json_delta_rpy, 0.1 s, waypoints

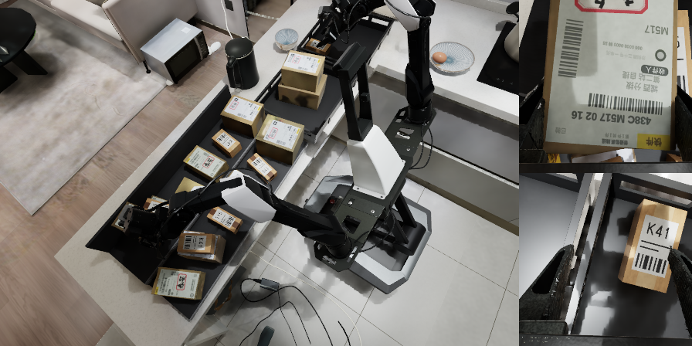R 463 -364 122, 63 15 -76, 28 -96 5, 73. L 435 666 194, 66 24 -71, 30 -95 -4, 78. Camera -2 564 929, 33 -28 -90, -79 -60 -11

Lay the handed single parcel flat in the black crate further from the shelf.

{"right": {"position": {"x": -5.2, "y": 42.5, "z": 44.9}, "rotation": {"roll": -2.8, "pitch": -3.2, "yaw": 10.6}, "grip": 0.81}, "left": {"position": {"x": -5.1, "y": -71.6, "z": 36.4}, "rotation": {"roll": 2.9, "pitch": -0.2, "yaw": -10.0}, "grip": 0.38}}
